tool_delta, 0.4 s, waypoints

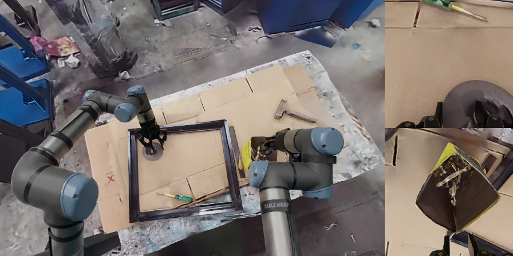R 294 857 235, -21 95 25, -78 -1 -63, 26. L -170 1082 260, 24 71 -66, -94 -2 -35, 42. Camera 1098, 0 95 32, 100 0 0

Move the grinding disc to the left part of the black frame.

R500500500500500500499 L511500491501500500515
